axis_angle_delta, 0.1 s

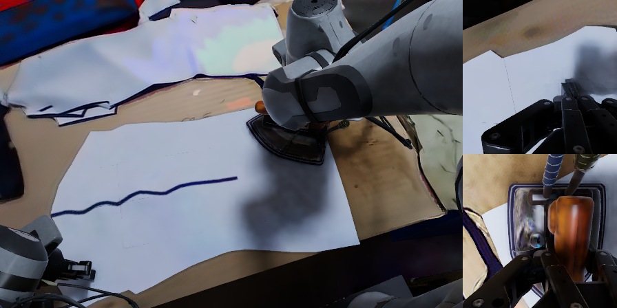R 467 -277 98, -9 -11 -99, -83 56 1, 32. L 306 290 15, -16 -32 -93, 30 88 -36, 0. Camera 135 23 857, 37 -13 -92, -34 -94 0

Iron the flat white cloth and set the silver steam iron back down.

right position: 0.8 3.2 3.5; rotation: 0.00 -0.32 0.95 1.6; gripper: 0.0
left position: -0.1 0.0 -0.4; rotation: 0.91 0.39 -0.15 0.8
